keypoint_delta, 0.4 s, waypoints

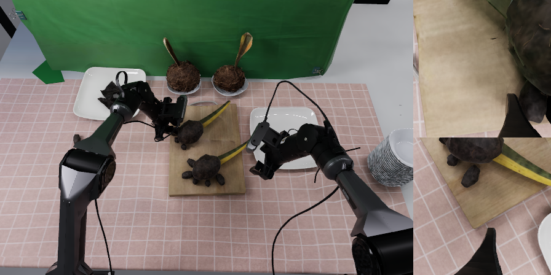R 161 729 348, -37 91 20, 48 0 88, 70. L -89 822 505, 41 91 4, -13 11 -98, 30. Camera 863, 2 87 50, 100 -2 0

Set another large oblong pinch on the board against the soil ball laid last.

R500500500498500497502500504 L444440487506501517483500526
